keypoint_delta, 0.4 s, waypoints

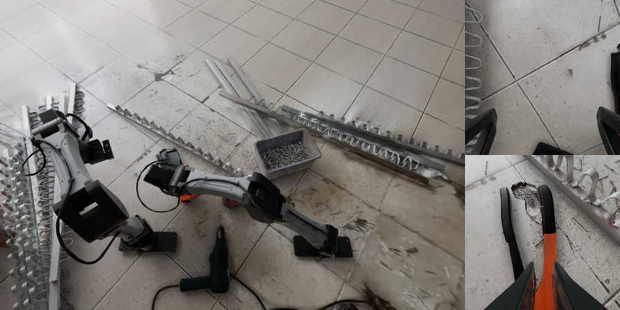R -218 841 410, -20 74 64, 94 -3 33, 20. L -469 718 393, -10 97 22, 91 0 41, 98. Camera 911, 0 87 50, 100 0 0

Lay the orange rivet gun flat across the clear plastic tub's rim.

R498498499497496504506496505 L500500500504500502496501498
